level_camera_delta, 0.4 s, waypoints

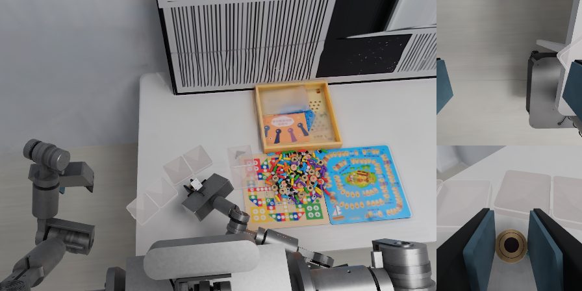R -114 1174 451, -57 61 55, 70 1 71, 22. L -465 1065 408, 0 100 3, 100 0 4, 82. Camera 1255, -2 89 46, 100 2 0

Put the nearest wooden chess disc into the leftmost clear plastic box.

R398517509503483502495 L500500500500500500500
